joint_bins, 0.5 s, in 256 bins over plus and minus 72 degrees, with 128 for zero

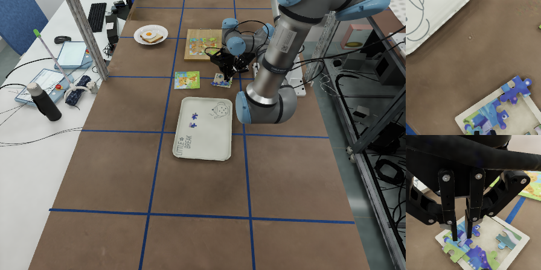R joints -5 -66 89 -36 46 46, 247 -23 18, 64 42 -64, 55 -84 0, 0. L joints -15 -133 -93 -84 -100 -125, 281 34 34, -1 8 -100, 71 -70 -7, 15. Camera 375 1115 984, 3 -59 -81, -100 -3 -1

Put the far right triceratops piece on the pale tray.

128 128 128 128 128 128 1 123 120 140 126 114 192 43
